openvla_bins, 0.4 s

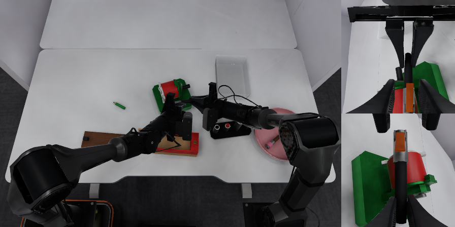R 83 -46 858, -80 -27 54, -2 -88 -47, 11. L 37 -15 790, 49 -41 77, 0 88 47, 25. Camera 876, 0 -41 -91

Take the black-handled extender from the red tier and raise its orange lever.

128 128 128 128 128 128 0 132 125 134 128 128 127 66
